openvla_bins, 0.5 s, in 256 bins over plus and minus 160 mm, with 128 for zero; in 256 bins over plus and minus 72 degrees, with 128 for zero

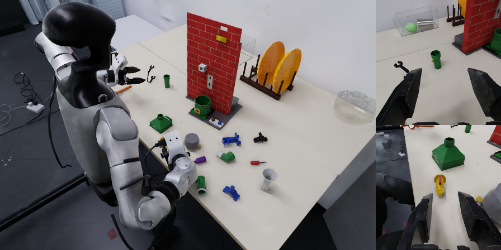R -65 73 827, -34 -34 88, 93 -28 25, 31. L -192 -204 983, 85 -15 50, 44 73 -52, 60. Camera 683, 0 -70 -72

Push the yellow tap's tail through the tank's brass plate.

128 128 128 128 128 128 92 128 128 128 128 128 128 180
